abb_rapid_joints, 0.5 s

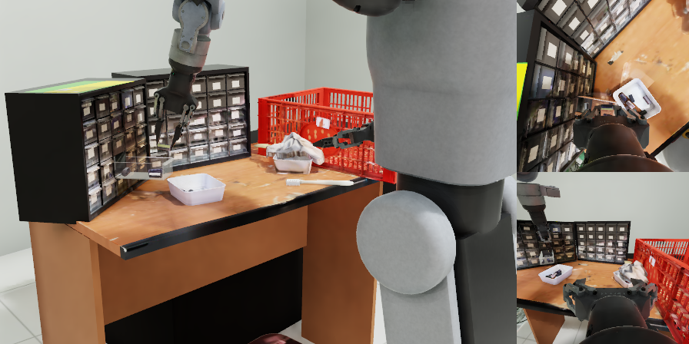R joints -98 79 34 128 9 -15 -4, 420 -212 118, 95 14 -28, 15 -99 0, 103. L joints -60 -89 122 -77 -131 42 -6, 618 84 125, 30 11 -95, -70 -65 -30, 30. Camera -415 769 412, 70 -65 -28, -68 -73 0
T_ROB_R: MoveAbsJ [-98.1,78.7,33.7,128.2,9.4,-14.6,-4.2], vmax, fine, tool0;
T_ROB_R: g_MoveTo 103.1;
T_ROB_L: MoveAbsJ [-60.0,-88.7,122.1,-77.2,-130.6,41.6,-5.7], vmax, fine, tool0;
T_ROB_L: g_MoveTo 30.3;

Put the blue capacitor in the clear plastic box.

T_ROB_R: g_MoveTo 103.2;
T_ROB_L: MoveAbsJ [-56.6,-88.2,126.0,-72.2,-117.6,40.1,4.4], vmax, fine, tool0;
T_ROB_L: g_MoveTo 0.0;
